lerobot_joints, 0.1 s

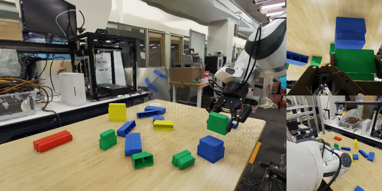R joints -91 55 56 -147 -25 153 -106, 383 9 105, 1 66 -75, -100 0 -2, 64. Camera 132 517 324, 78 -58 -21, -60 -80 -1
{"j1.pos": -91.0, "j2.pos": 55.4, "j3.pos": 56.1, "j4.pos": -147.2, "j5.pos": -24.6, "j6.pos": 153.4, "j7.pos": -105.5, "grip.pos": 73}

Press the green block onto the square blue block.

{"j1.pos": -91.4, "j2.pos": 60.4, "j3.pos": 54.3, "j4.pos": -145.2, "j5.pos": -24.0, "j6.pos": 152.5, "j7.pos": -107.7, "grip.pos": 27}
